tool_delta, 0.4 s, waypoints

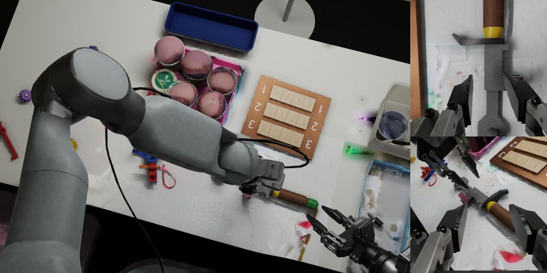R 258 1166 86, -58 53 62, 81 34 47, 47. L 132 1249 175, 24 97 1, -26 7 -96, 32. Camera 1317, 0 97 22, 100 0 0

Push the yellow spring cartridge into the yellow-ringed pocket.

R492504520482497559501 L437531418521513456501
